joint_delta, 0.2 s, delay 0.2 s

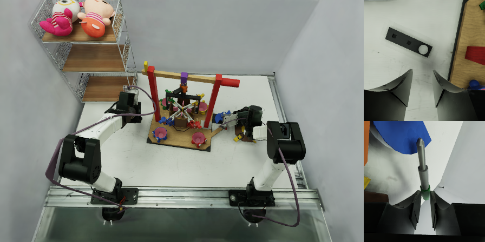R joints -3 105 39 33 -9 -101, 452 -335 47, 84 12 -53, 51 17 84, 16. L joints -11 88 54 -17 -6 -8, 367 254 82, 63 -1 -78, 0 -100 1, 38. Camera -160 31 953, 51 -2 -86, 1 -100 3

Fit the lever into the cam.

R500506493553492508484
